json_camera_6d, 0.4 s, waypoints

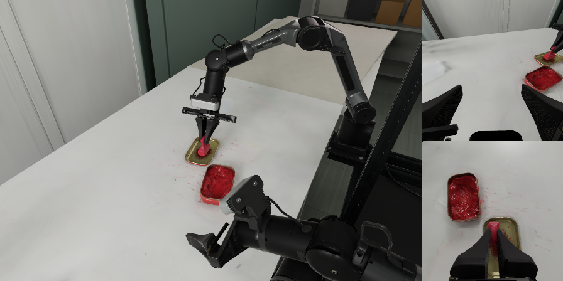R -19 -7 848, -17 98 11, -92 -20 33, 10. L 2 148 534, -74 3 68, 60 -43 67, 100. Camera 593, 0 -79 -61
{"right": {"position": [-0.019, -0.007, 0.848], "rotation": [-0.347, 0.046, -0.937, -0.921, -0.203, 0.332], "gripper": 0.010}, "left": {"position": [0.002, 0.148, 0.534], "rotation": [-0.314, -0.901, -0.300, 0.601, -0.433, 0.672], "gripper": 0.100}}

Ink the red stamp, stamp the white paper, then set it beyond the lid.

{"right": {"position": [0.007, 0.025, 0.781], "rotation": [-0.678, -0.104, -0.728, -0.618, -0.455, 0.641], "gripper": 0.000}, "left": {"position": [0.002, 0.148, 0.534], "rotation": [-0.314, -0.901, -0.300, 0.601, -0.433, 0.672], "gripper": 0.100}}
